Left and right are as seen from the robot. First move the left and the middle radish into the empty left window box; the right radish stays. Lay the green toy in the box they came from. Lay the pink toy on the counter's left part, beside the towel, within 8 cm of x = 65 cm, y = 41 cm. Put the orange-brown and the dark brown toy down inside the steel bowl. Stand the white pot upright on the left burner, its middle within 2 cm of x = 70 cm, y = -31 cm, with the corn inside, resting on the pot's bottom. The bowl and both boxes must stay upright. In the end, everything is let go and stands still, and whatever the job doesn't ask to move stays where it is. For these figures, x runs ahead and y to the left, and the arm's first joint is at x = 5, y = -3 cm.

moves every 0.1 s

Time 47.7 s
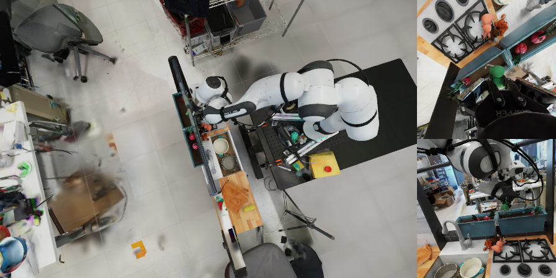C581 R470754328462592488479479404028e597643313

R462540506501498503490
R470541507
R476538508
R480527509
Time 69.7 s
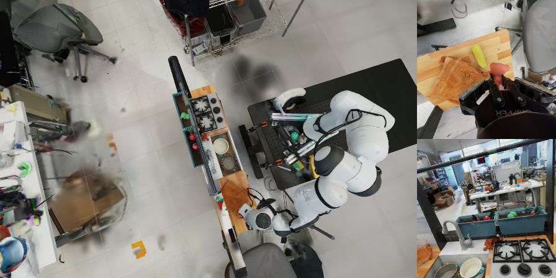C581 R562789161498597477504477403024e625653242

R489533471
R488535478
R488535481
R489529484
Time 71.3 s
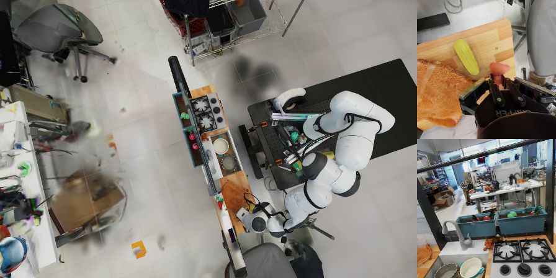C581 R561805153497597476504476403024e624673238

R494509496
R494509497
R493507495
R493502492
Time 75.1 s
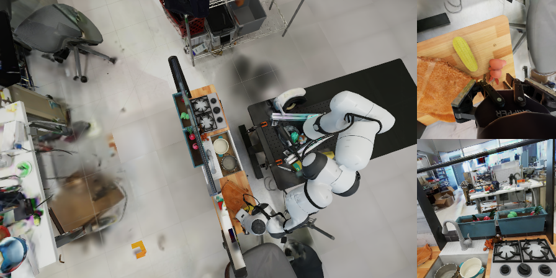C581 R558801153496597478502478402060e624671239

R516453527500493499500
R523464533501486498500
R528480538501482497500
R528491536500482496500
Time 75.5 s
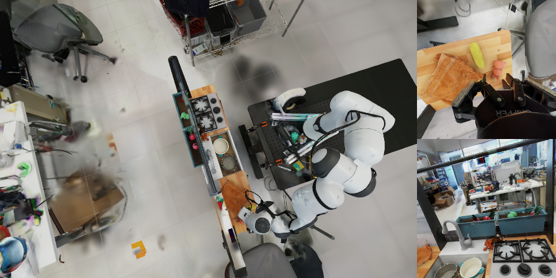C581 R563791160500598480513480403060e625656242

R525496532499483497500
R517497521498488498500
R513496516498490499520
R511495512498491499520
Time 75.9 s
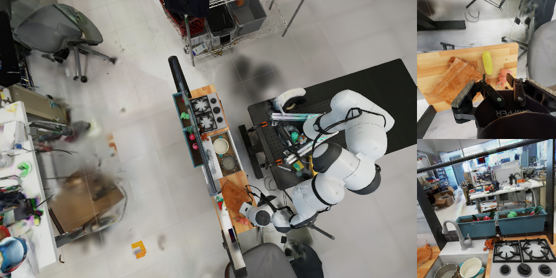C581 R568792168504598480524480405067e623650245

R509495510498491499518
R507495509498492499508
R505495508498493500500
R504495507498494500500
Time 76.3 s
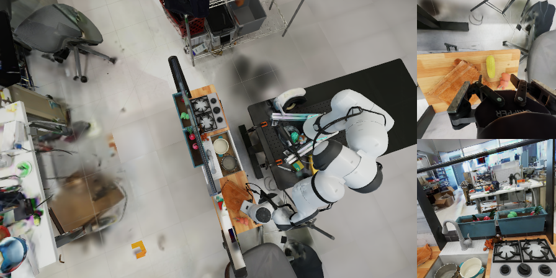C581 R571792171507598481529480407081e622648247

R504496506498494500500
R504496505498494500500
R501495503498495500500
R499495500498496500500
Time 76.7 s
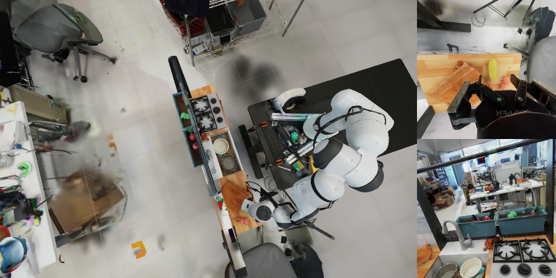C581 R573792174508598481534480408081e621647248

R498495498498498500500
R497495497
R497496496
R497496496
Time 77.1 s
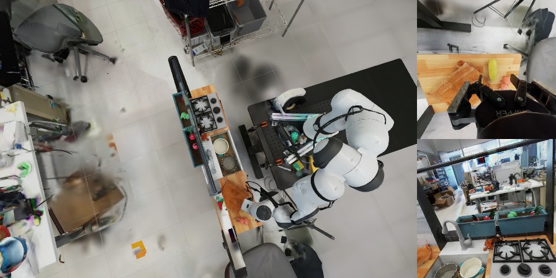C581 R573792174508598481534479408081e621646248

R497496497
R497497498
R498499499
hold
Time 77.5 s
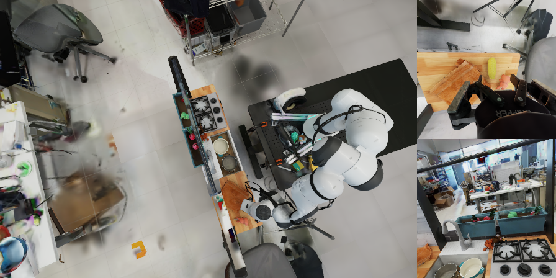C581 R572791174508598480535478409081e620646249

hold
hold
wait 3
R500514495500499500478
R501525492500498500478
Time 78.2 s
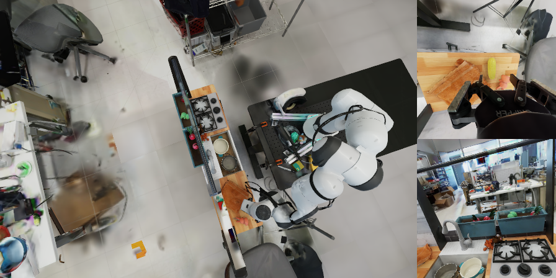C581 R573791174509598480535478409073e620647249

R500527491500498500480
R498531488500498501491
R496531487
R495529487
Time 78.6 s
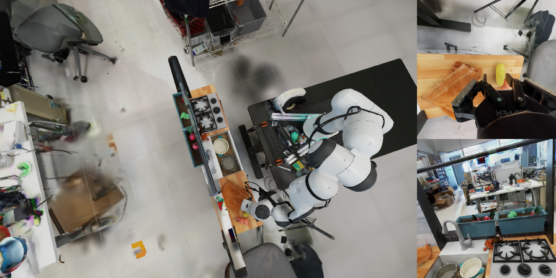C581 R574798173509598480537478410058e619651248

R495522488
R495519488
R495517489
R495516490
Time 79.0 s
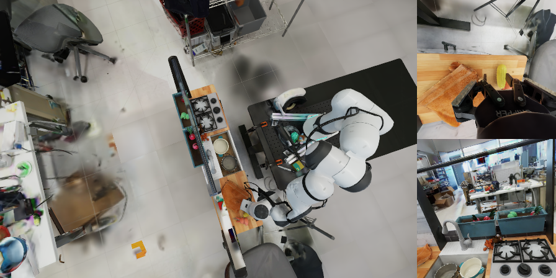C581 R574802172509598480537478410058e618655247

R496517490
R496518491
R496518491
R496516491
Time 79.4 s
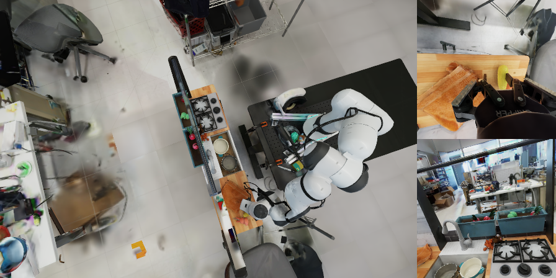C581 R574805172509598480537478410058e618658246

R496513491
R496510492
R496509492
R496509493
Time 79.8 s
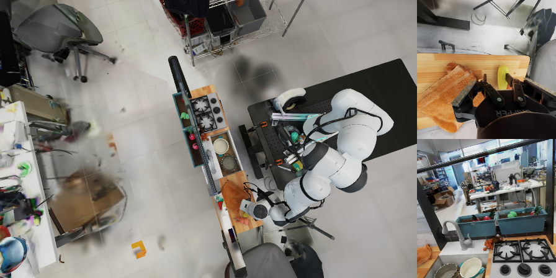C581 R574805171509598480537478410058e618659246

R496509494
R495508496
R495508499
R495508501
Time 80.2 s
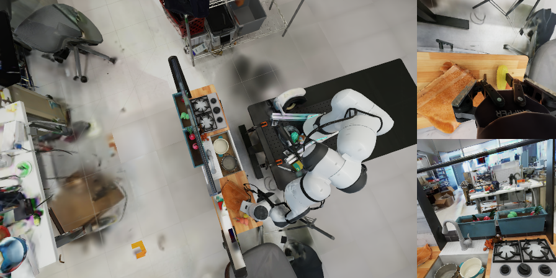C581 R574806169509597479538478410059e618659245

R494508502
R494508502
R494508502
R496492501
R497476500
R497474488
R499474479501500500500
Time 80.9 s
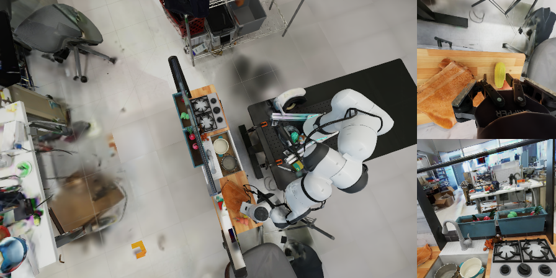C581 R573802166508597478539477411059e619659245

R502480480
R503494486503500498500
R503506493503501498500
R500513498503501498500
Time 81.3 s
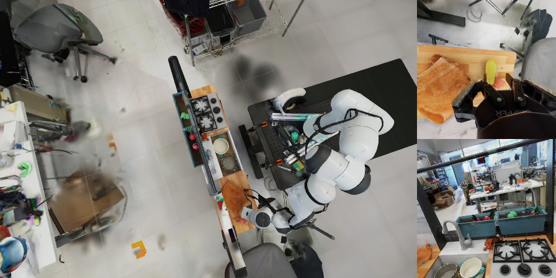C581 R574800161509597478540476412059e621659244

R499513500503502499500
R499514501503502499500
R499511501503502499500
R499510500
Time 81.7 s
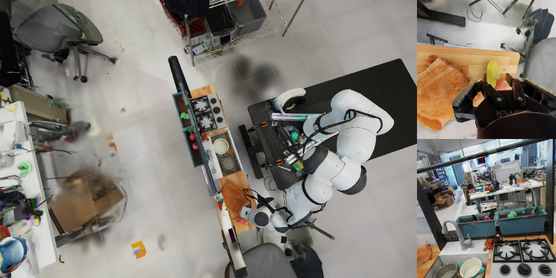C581 R574804161509597478540476411059e620662243

R499510500
R499510500
R499510501
R499508501
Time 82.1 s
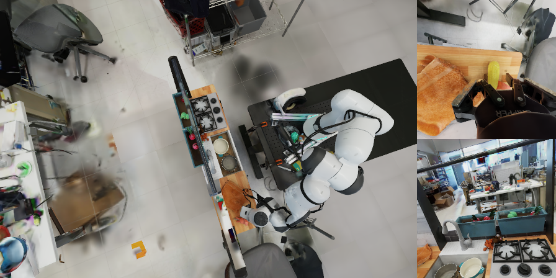C581 R574807161509597478540477411059e620665243

R499504501
R499502501
hold
hold
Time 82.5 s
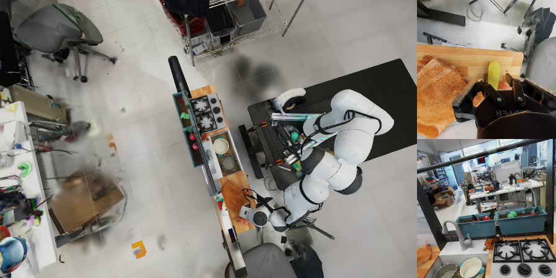C581 R574808161509597478540477411059e620666242

hold
hold
hold
hold
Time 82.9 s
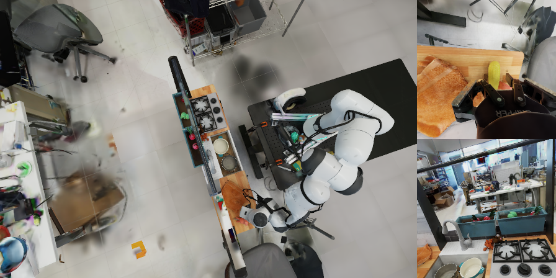C581 R574808161509598480539478410059e621666242

hold
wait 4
R500501500
R500503501
R500503501499499500460
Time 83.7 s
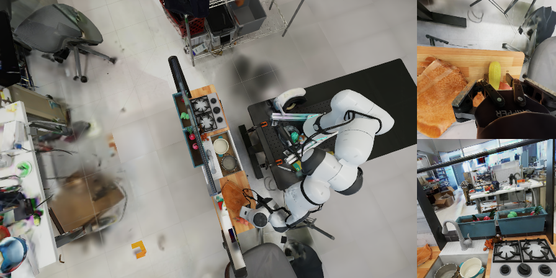C581 R574808161509598481538479410059e621666242

R500503500499499500460
R499502500499499500460
R498500499499500500460
R499500499499500500465
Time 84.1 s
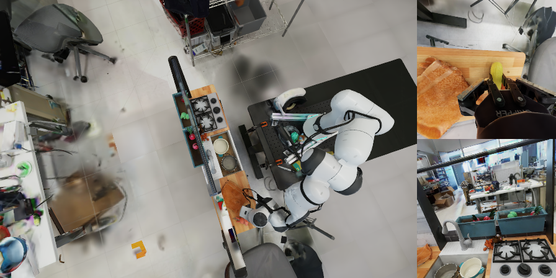C581 R574809161509598481538479410029e621667242

R499500499499500500471
R499500499499500500471
R499500499499500500471
hold
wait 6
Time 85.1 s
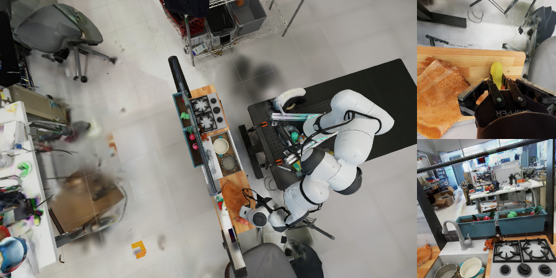C581 R574809161509598480538478410029e620667242

hold
hold
R500484503
R500467506
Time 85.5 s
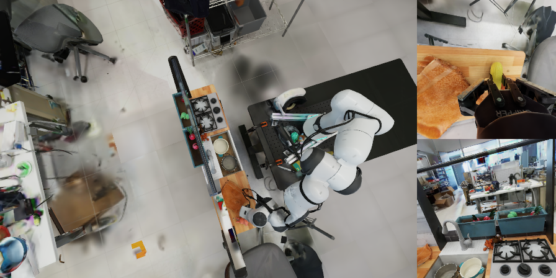C581 R573808161509597480538478410029e620666242

R498453517
R498442530
R497449545
R498461556
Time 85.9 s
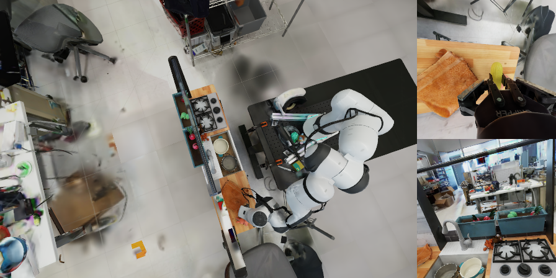C581 R568797165508597478539477411029e619657246

R499473561
R499483562
R499488560
R499489558
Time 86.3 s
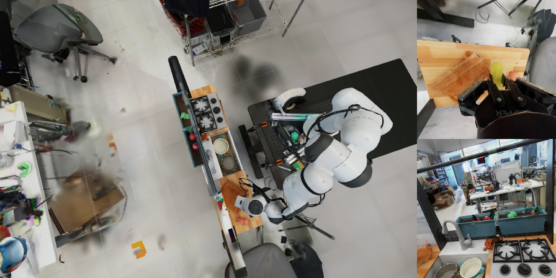C581 R564794180508598480539478411029e615649253

R502488543
R502487542
R500487542
R498487548
